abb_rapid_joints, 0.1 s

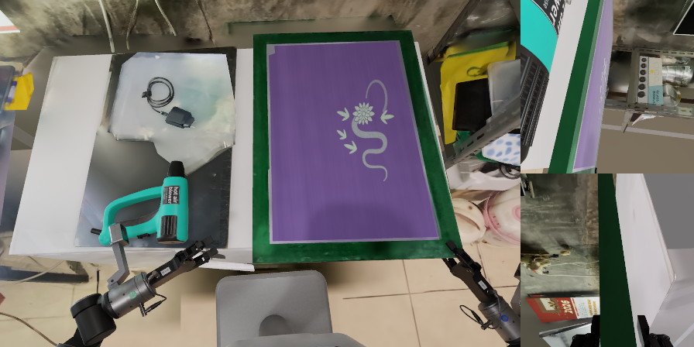R joints -68 31 44 -99 112 50 45, 233 -412 49, 88 47 -5, -5 0 -100, 35. L joints 68 54 -36 -131 -140 44 -11, 264 149 128, 47 -88 -10, 15 -3 99, 70. Camera 184 43 854, 32 -2 -95, -7 -100 0
T_ROB_R: MoveAbsJ [-67.8,30.9,43.5,-99.0,111.8,50.4,44.8], vmax, fine, tool0;
T_ROB_R: g_MoveTo 35.3;
T_ROB_L: MoveAbsJ [67.7,54.2,-36.4,-131.4,-139.6,44.1,-10.7], vmax, fine, tool0;
T_ROB_L: g_MoveTo 70.0;

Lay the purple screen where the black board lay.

T_ROB_R: MoveAbsJ [-67.9,32.6,41.8,-97.5,111.3,48.7,47.1], vmax, fine, tool0;
T_ROB_R: g_MoveTo 0.0;
T_ROB_L: MoveAbsJ [67.8,54.3,-36.5,-131.4,-139.6,44.1,-10.8], vmax, fine, tool0;
T_ROB_L: g_MoveTo 70.4;
